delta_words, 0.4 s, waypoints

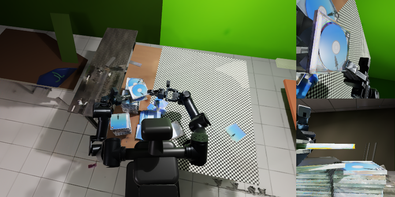R -2 1121 690, -99 1 15, 1 100 0, 10. L -168 1124 650, 79 41 46, 50 0 -86, 0. Camera 1365, -1 87 49, 100 1 0

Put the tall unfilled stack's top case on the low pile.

R right 3 up 1 away 1 tipaway 0 close 10
